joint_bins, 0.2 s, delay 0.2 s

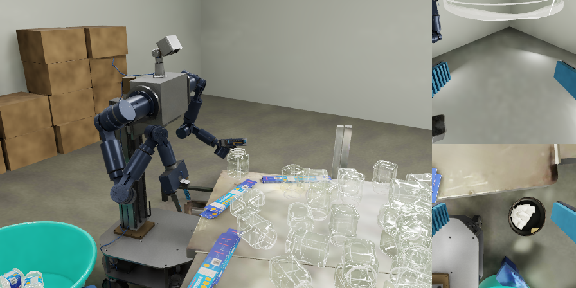R joints 120 -68 59 132 35 -127 -131, 310 -412 143, 29 4 -96, 4 -100 -3, 92. L joints -68 -87 89 -85 53 -78 126, 328 257 189, 44 -81 38, 88 48 -1, 92. Camera 918 -1671 909, -33 88 -34, 94 35 0

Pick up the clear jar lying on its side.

128 128 128 128 128 128 128 254 131 130 126 119 128 131 122 255
